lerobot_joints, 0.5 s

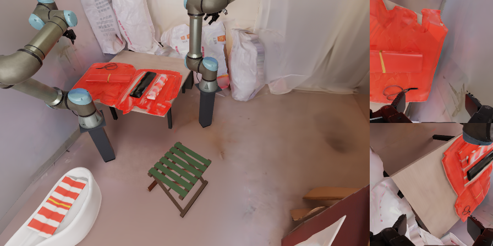R joints 29 -89 88 -55 -63 -86, 392 -627 777, 15 66 -74, -36 73 58, 87. L joints 58 -124 113 -100 -76 -7, 386 442 814, 41 3 -91, 32 93 18, 88. Camera -1121 272 1372, 63 -29 -72, -42 -91 -1
{"right_j1.pos": 29.2, "right_j2.pos": -89.5, "right_j3.pos": 87.7, "right_j4.pos": -55.1, "right_j5.pos": -63.3, "right_j6.pos": -86.2, "right_grip.pos": 100, "left_j1.pos": 58.0, "left_j2.pos": -123.7, "left_j3.pos": 112.8, "left_j4.pos": -99.6, "left_j5.pos": -76.4, "left_j6.pos": -7.5, "left_grip.pos": 100}

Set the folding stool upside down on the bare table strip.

{"right_j1.pos": 29.2, "right_j2.pos": -89.5, "right_j3.pos": 87.7, "right_j4.pos": -55.1, "right_j5.pos": -63.3, "right_j6.pos": -86.2, "right_grip.pos": 100, "left_j1.pos": 32.8, "left_j2.pos": -118.9, "left_j3.pos": 112.7, "left_j4.pos": -92.7, "left_j5.pos": -66.4, "left_j6.pos": 7.7, "left_grip.pos": 100}
